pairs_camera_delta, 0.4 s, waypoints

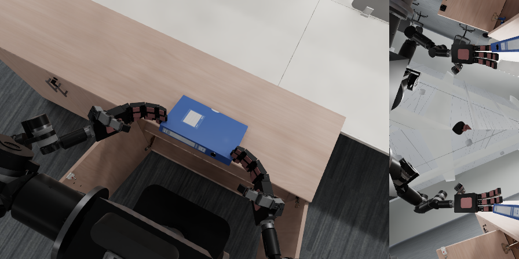R 146 185 1200, -19 -90 -39, -54 -23 81, 117, tips -37 84 168, 68 210 227, 65 238 202, 80 251 163. L -215 2 1256, 70 -44 -57, -71 -31 -64, 122, tips -34 -90 165, 69 -223 214, 64 -250 188, 72 -258 147. Camera 2343, 0 -28 -96

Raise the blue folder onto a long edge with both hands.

R: position x=+12 y=-37 z=-27 rotation rx=-0.5 ry=-0.4 rz=+0.2 thumb thumb_x=+0 thumb_y=+0 thumb_z=+0 index index_x=+0 index_y=+0 index_z=+0 middle middle_x=+0 middle_y=+0 middle_z=+0 ring ring_x=+0 ring_y=+0 ring_z=+0 | L: position x=+16 y=-34 z=-27 rotation rx=-0.8 ry=-0.1 rz=+0.0 thumb thumb_x=+0 thumb_y=+0 thumb_z=+0 index index_x=+0 index_y=+0 index_z=+0 middle middle_x=+0 middle_y=+0 middle_z=+0 ring ring_x=+2 ring_y=+0 ring_z=-1
